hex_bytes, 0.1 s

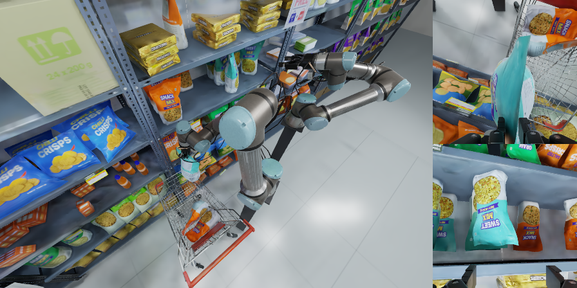R 360 502 928, -78 30 55, -59 -3 -81, 79. L -191 957 608, -8 99 8, -54 2 -84, 19. Camera 844, 0 81 59, 100 0 0

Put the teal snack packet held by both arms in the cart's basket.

7D273E78286C83C81315984E8BF91581B7C0879FFF
